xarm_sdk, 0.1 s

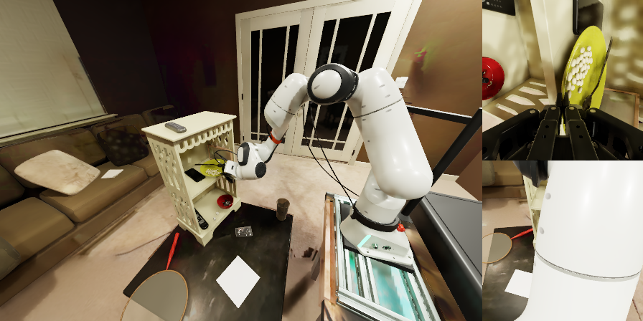R 707 -63 427, 81 -30 -50, 47 -17 86, 5. Camera 255 553 967, 40 -76 -51, -90 -44 -4
arm.set_servo_cartesian([707.2, -63.1, 427.0, 120.2, 0.0, 69.9])
arm.set_gripper_position(44)

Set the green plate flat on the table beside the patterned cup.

arm.set_servo_cartesian([703.8, -65.2, 435.1, 119.9, 0.0, 69.8])
arm.set_gripper_position(0)
